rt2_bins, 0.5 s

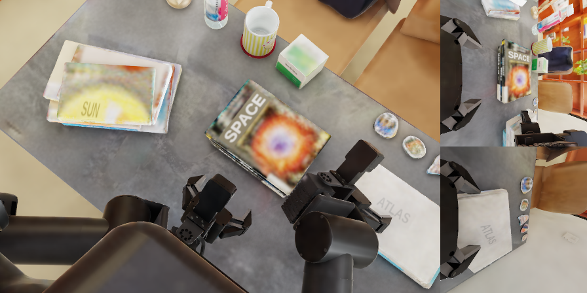R 438 -164 64, 51 -56 -65, -32 -83 46, 107. L 266 81 71, 71 2 -70, 2 -100 0, 107. Camera 161 18 907, 20 16 -97, 62 -79 0

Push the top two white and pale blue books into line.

0 127 102 128 130 128 129 0 128 128 128 128 128 128 0
